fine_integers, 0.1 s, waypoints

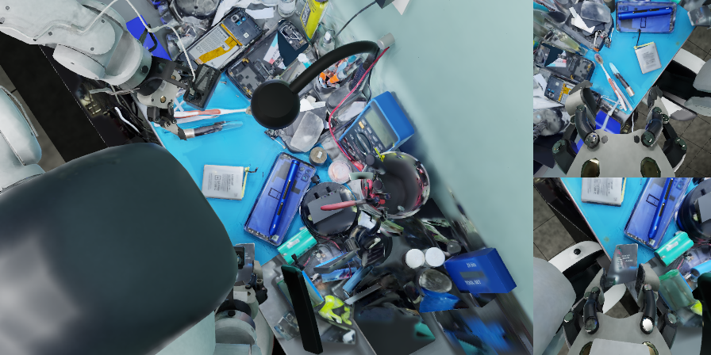R 163 -49 34, 40 50 -77, 81 -58 5, 54. L 260 225 127, 32 -51 -80, -85 -52 0, 89. Camera 190 -96 1269, 9 13 -99, 82 -58 0
16320,-4878,3393,-24082,-12695,-9066,5365,25993,22480,12674,23750,-13271,7939,8935

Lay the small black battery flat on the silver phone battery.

17738,-2664,3783,-24143,-12380,-9504,4800,26239,24914,13042,24448,-12764,7687,8927
